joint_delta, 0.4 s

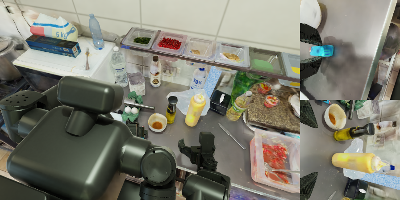R joints 58 -10 -48 -159 -32 45 30, 269 -333 190, 78 23 -58, 27 -96 -1, 95. L joints -69 10 -126 -116 -63 54 -86, 305 -49 17, 47 1 -88, -26 96 -13, 26. Camera -148 -243 959, 59 19 -78, 30 -95 0

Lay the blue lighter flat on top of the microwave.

L459511523444501499453474
